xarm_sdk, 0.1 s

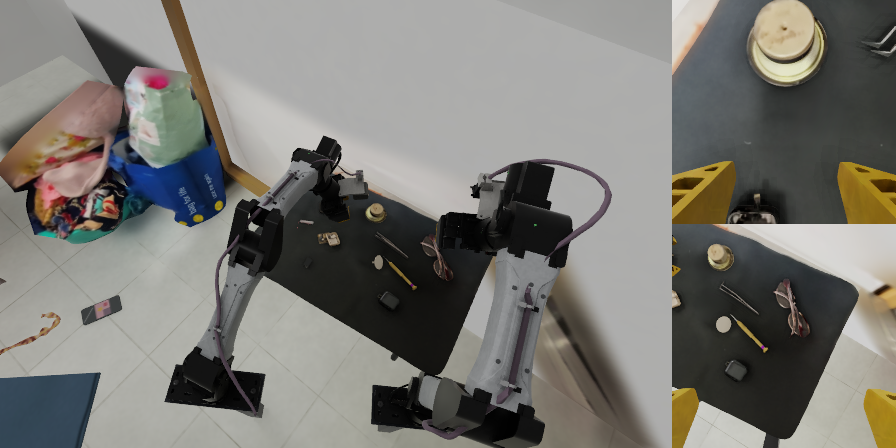R 275 -275 323, 48 0 -88, -1 -100 -1, 94. L 508 -25 48, 10 -49 -87, -99 -13 -4, 57. Camera -100 -32 930, 53 3 -85, 9 -100 2
right.set_servo_cartesian([275.2, -275.5, 323.4, -179.6, -28.6, -0.6])
right.set_gripper_position(850)
left.set_servo_cartesian([508.2, -24.7, 47.7, -177.3, -29.8, -83.7])
left.set_gripper_position(520)

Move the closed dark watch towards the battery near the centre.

left.set_servo_cartesian([513.5, -4.8, 46.0, -178.4, -32.7, -82.9])
left.set_gripper_position(518)
